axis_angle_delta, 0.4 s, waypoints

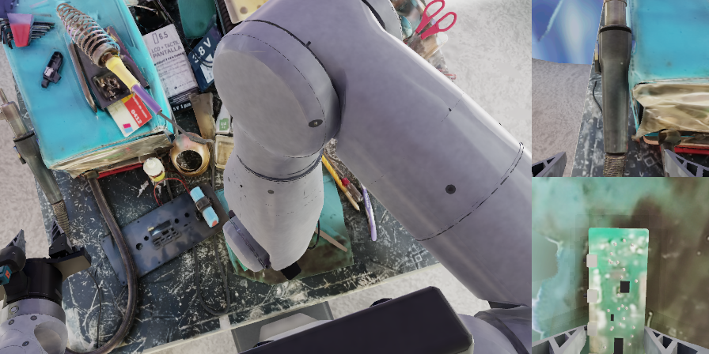R 188 -10 25, 0 0 -100, -95 -31 0, 25. L 296 299 178, 81 4 -58, 4 -100 -1, 46. Camera 104 21 908, 22 -7 -97, -32 -95 0

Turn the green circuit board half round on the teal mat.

right position: -0.2 -0.1 -0.9; rotation: -0.06 0.74 -0.67 0.3; gripper: 1.4
left rotation: 0.56 0.50 0.66 0.1
